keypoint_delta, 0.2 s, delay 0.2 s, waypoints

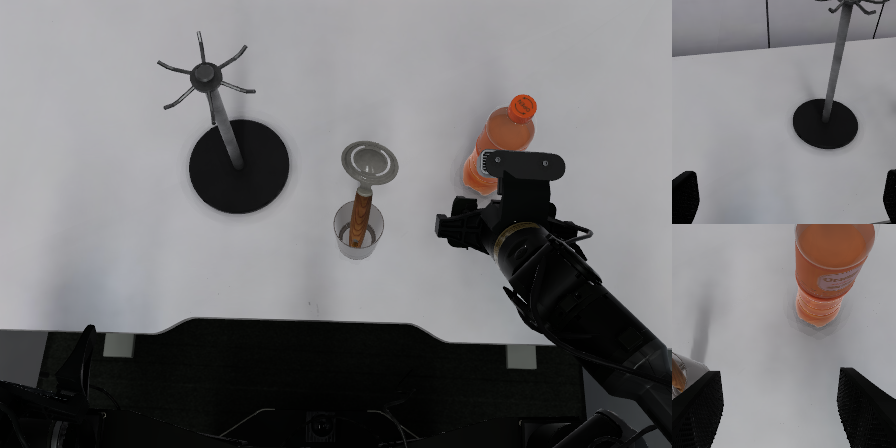R 175 746 236, -4 82 57, 100 7 -4, 59. L -295 675 89, 19 45 87, 98 -2 -21, 99. Camera 971, 0 96 28, 100 0 0

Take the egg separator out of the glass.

R437526513501497503491499505
